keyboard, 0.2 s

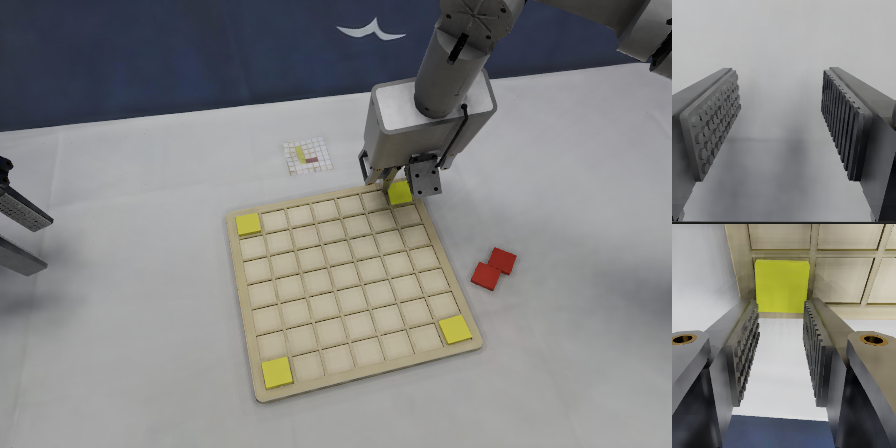R 68 490 418, -5 92 38, -97 4 -22, 23. L -288 431 290, 37 93 5, 19 -2 -98, 42. Camera 519, 0 81 58, 100 1 0

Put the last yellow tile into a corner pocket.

R> a2 r1 s4 k1 j1 x10 L> z2
